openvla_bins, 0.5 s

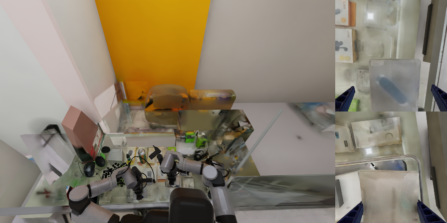R 50 513 1091, 24 71 66, -13 70 -71, 68. L -184 577 1065, 23 66 72, 13 71 -69, 100. Camera 1227, 2 -70 -71

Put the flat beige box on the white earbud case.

129 128 128 128 128 127 119 122 137 131 130 132 131 248
